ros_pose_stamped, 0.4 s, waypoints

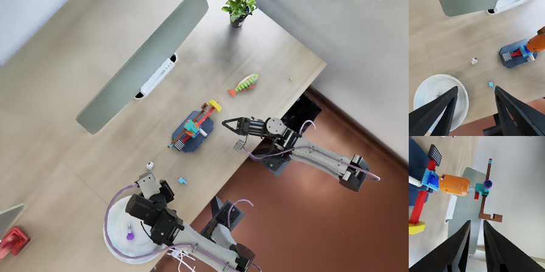R 274 -110 235, 85 51 -8, -3 20 98, 21. L 317 243 261, 49 -13 -86, -34 -94 -5, 60. Camera 240 50 1176, 7 -7 -100, -75 -66 0
right_pose: {position: {x: 0.2742, y: -0.1101, z: 0.2348}, orientation: {x: 0.300, y: 0.670, z: 0.557, w: 0.388}}
right_gripper: {position: 0.0205}
left_pose: {position: {x: 0.3173, y: 0.2435, z: 0.2606}, orientation: {x: 0.950, y: -0.174, z: 0.260, w: 0.022}}
left_gripper: {position: 0.0596}

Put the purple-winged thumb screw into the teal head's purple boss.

right_pose: {position: {x: 0.2742, y: -0.1095, z: 0.2341}, orientation: {x: 0.303, y: 0.670, z: 0.557, w: 0.386}}
right_gripper: {position: 0.0202}
left_pose: {position: {x: 0.2859, y: 0.3867, z: 0.1772}, orientation: {x: 0.941, y: -0.259, z: 0.209, w: 0.066}}
left_gripper: {position: 0.0601}
